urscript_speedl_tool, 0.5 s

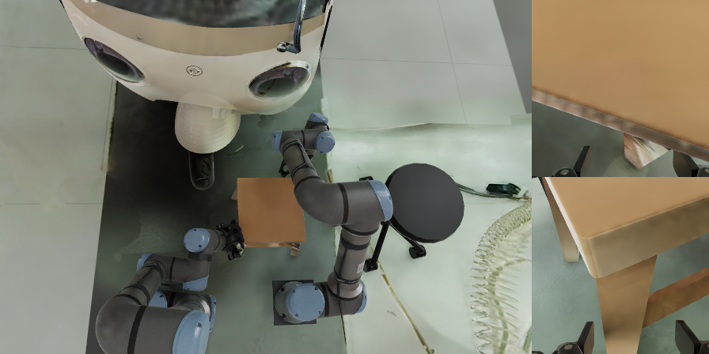R 251 1441 463, -25 71 -66, -92 4 39, 72. L 29 1438 224, 43 89 12, 38 -6 -92, 73. Camera 1596, 10 94 33, 99 -10 0

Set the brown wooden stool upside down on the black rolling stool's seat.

speedl(in_tool([0.038, -0.028, -0.019, 0.03, 0.08, 0.00]), a=5) # right
rq_move(98) # right
speedl(in_tool([0.031, 0.036, -0.043, -0.02, 0.00, -0.03]), a=5) # left
rq_move(98) # left
